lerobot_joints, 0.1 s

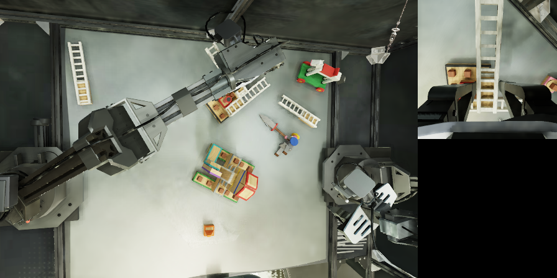R joints 9 -29 35 0 85 60, -37 -270 194, -1 1 -100, -64 77 1, 36. L joints 30 50 -52 1 91 -97, 284 -28 82, 0 -2 -100, 64 -77 2, 31. Camera 144 198 711, -3 -24 -97, 1 -97 24
{"right_j1.pos": 8.7, "right_j2.pos": -29.3, "right_j3.pos": 35.0, "right_j4.pos": -0.3, "right_j5.pos": 84.7, "right_j6.pos": 60.2, "right_grip.pos": 66, "left_j1.pos": 29.6, "left_j2.pos": 50.1, "left_j3.pos": -51.6, "left_j4.pos": 0.7, "left_j5.pos": 91.0, "left_j6.pos": -97.2, "left_grip.pos": 58}

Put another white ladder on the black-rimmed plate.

{"right_j1.pos": 8.7, "right_j2.pos": -29.3, "right_j3.pos": 35.0, "right_j4.pos": -0.3, "right_j5.pos": 84.7, "right_j6.pos": 60.2, "right_grip.pos": 65, "left_j1.pos": 29.6, "left_j2.pos": 50.1, "left_j3.pos": -49.4, "left_j4.pos": 0.6, "left_j5.pos": 89.1, "left_j6.pos": -97.3, "left_grip.pos": 0}
